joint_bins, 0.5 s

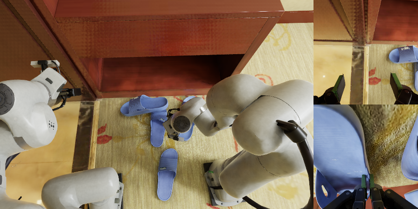R joints 30 4 -2 -159 -94 161 -39, 328 -132 43, 40 -15 -91, 34 94 0, 8. L joints 5 -63 6 -160 1 126 10, 349 360 408, 49 -1 -87, -1 -100 1, 87. Camera -31 43 1086, 40 -4 -92, -11 -99 0

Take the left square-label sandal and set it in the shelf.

146 82 142 105 182 109 74 0 104 140 135 133 119 101 142 253
